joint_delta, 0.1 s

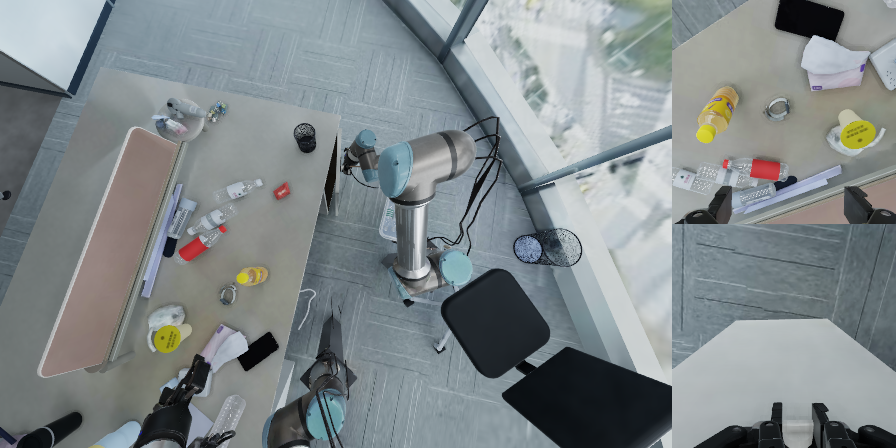R joints 61 -46 113 -162 -76 -69, 593 -413 -133, 19 16 -97, -65 76 0, 27. L joints 73 -126 111 -102 -81 -16, 373 370 430, 48 1 -88, -3 100 0, 87. Camera 304 -52 994, 10 -11 -99, -72 -69 0

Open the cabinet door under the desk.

R490497500515504465498 L500500500500500500501
